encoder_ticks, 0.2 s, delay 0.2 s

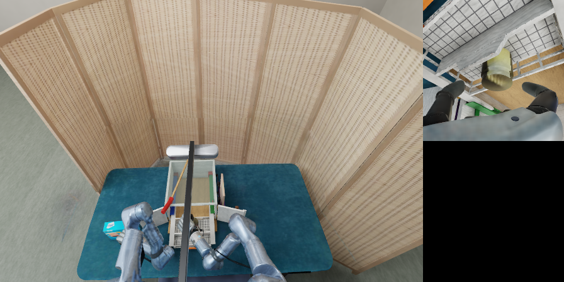R joints 88 -112 9 -94 -19 79 -97, 367 63 111, 45 -29 -84, 54 84 -1, 75, tips 7 85 132, 0 148 144, -13 85 74, -31 81 76, -47 82 64. L joints -88 -91 2 -119 -64 105 -9, 282 341 152, 21 1 -98, 48 87 11, 90, tips -13 70 135, -3 149 149, 13 71 73, 29 75 69, 47 77 66. Camera -111 -37 1283, 69 -1 -73, 0 -100 1
3046,775,2148,980,1834,2948,944,75,7,85,132,0,148,144,-13,85,74,-31,81,76,-47,82,64,1043,1013,2072,695,1315,3247,1944,90,-13,70,135,-3,149,149,13,71,73,29,75,69,47,77,66

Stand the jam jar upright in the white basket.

2943,889,2061,818,1712,2976,1026,82,7,85,132,0,147,145,-13,85,74,-31,81,76,-47,82,64,1043,1013,2072,695,1315,3247,1944,94,-13,70,135,-2,148,149,13,71,73,29,75,69,47,77,66
